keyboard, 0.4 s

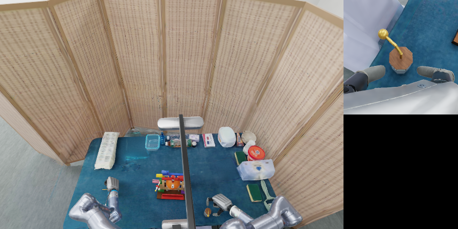R 249 1186 326, -59 75 -31, -48 -1 88, 50, tips -14 92 127, -23 139 135, -28 81 85, -45 83 78, -63 85 72. L -416 1215 457, -39 92 -3, -2 3 100, 13, tips -6 95 114, 14 114 144, 16 84 79, 34 90 74, 51 88 66. Camera 1247, 0 72 69, 100 0 0

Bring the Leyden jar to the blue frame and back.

R> z6 L> a3 f4 j1 x13
